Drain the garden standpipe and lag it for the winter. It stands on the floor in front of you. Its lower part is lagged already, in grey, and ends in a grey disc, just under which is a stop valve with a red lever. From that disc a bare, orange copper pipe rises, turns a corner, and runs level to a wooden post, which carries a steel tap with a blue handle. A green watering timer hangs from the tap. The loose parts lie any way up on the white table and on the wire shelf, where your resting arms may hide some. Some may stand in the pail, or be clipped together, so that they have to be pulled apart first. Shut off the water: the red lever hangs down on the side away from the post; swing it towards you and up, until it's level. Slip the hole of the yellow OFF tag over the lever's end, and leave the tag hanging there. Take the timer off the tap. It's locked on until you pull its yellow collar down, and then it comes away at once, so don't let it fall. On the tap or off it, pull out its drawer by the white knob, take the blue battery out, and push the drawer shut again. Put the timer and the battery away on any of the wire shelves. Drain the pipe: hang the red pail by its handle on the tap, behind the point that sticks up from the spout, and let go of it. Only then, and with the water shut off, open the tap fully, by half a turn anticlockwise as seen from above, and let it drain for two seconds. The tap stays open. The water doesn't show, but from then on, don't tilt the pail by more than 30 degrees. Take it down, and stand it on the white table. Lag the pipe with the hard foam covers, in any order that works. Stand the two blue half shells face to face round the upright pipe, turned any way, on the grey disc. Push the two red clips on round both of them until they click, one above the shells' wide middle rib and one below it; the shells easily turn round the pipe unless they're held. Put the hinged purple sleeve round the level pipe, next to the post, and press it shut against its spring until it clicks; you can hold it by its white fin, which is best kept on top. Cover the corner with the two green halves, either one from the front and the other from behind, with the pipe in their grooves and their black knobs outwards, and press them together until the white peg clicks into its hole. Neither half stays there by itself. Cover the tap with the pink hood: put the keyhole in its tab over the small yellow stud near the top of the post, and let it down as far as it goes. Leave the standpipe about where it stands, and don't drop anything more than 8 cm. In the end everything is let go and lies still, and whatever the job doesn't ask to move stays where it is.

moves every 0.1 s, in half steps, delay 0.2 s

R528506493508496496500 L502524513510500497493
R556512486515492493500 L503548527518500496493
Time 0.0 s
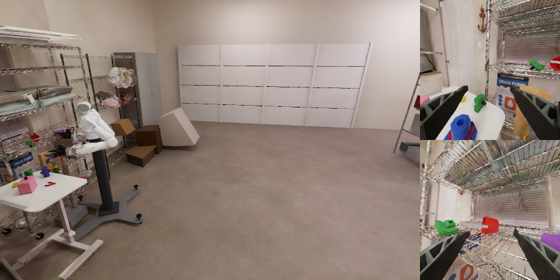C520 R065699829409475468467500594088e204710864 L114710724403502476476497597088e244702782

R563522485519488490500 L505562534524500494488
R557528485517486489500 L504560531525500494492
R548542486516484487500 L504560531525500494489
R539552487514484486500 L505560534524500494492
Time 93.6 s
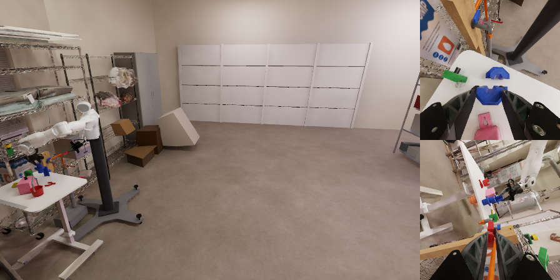C520 R117735795481514403463407494013e120670912 L107724697488592537598506516044e187639695

R536472496503506497490 L458454504509484512490
R543468494501506496490 L451446506512484515490
R525480496 L456452516514482514490
R511492498 L456454528517478513490
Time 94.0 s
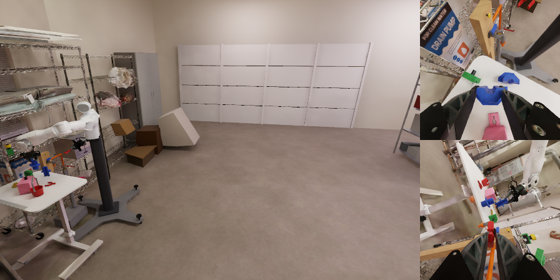C520 R123730794477516404461408494013e122669914 L099715697477588541596513527044e188638695

L467466526514484507490
L471470534516486508490
L468468546521482508490
L471472555523480506490
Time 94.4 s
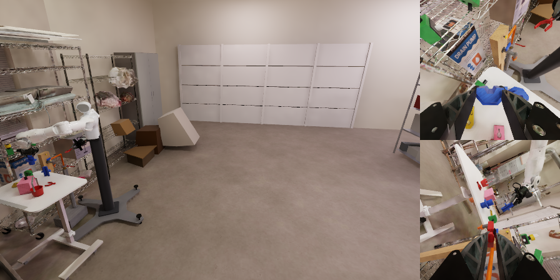C520 R124729794477516404460408494013e123669915 L091707703464581547590516541044e189638695

L472478558521480506490
L477482564521480506490
L478482566523482506490e521522495
L482486568522482504490e518524496
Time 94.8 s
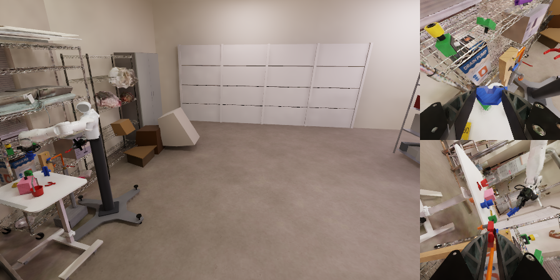C520 R124729794477516404460409494013e123669915 L084701715452570552581512557044e192639695

L482488568522480504490
L483490570522482504490
L485496569520482503490
L487498572518482502490
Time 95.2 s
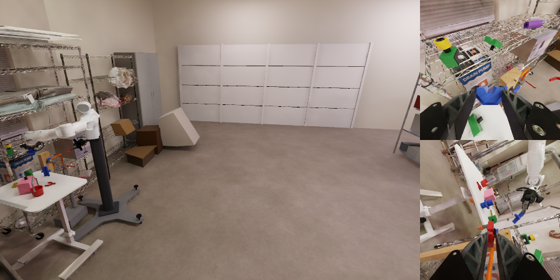C520 R124729794477516404460409494013e123669915 L080698726443561555572506569044e195642694

L488500572519482501490
L488502572518480498490
L491504571516480497490
L493504576516482497490
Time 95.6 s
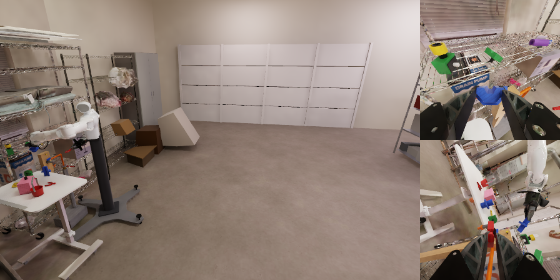C520 R124729794477516404460409494013e123669915 L076697741432551552558495581044e195644694

L493506576516482497490
L495508577515480495490e477522500
L499508578514480492490e470524502
L503510580514480492490
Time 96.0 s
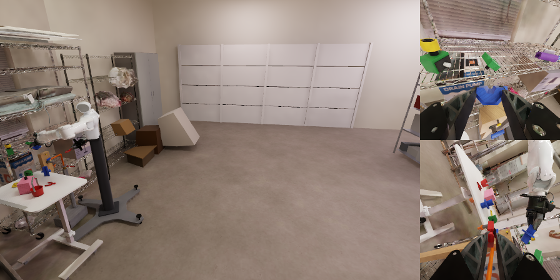C520 R124729794477516404460409494013e123669915 L073697755424547545544485589044e192646694

L503512578512480491490
L508518577511480487490
L509518576511480487490
L511522574509480486490
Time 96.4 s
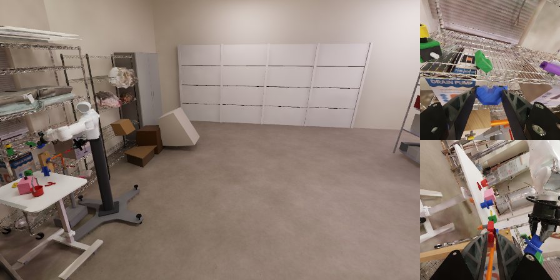C520 R124729794477516404460409494013e123669915 L073700769420549536526474593044e182650696

L514526573508480484490
L515532569506480483490e426538533
L514536567504480482490e426544539
L512540566507480481490
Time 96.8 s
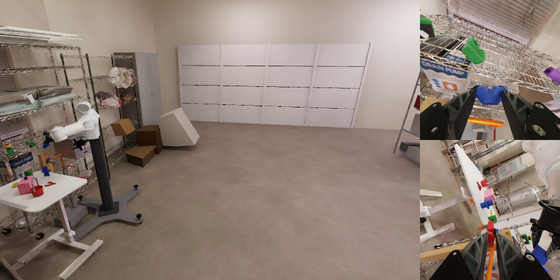C520 R124729794477516404460409494013e123669915 L074704780421555526509467594044e170653700

L508540560504480482490
L505542557504478484490
L502542558504478484490
L500544558502476484490
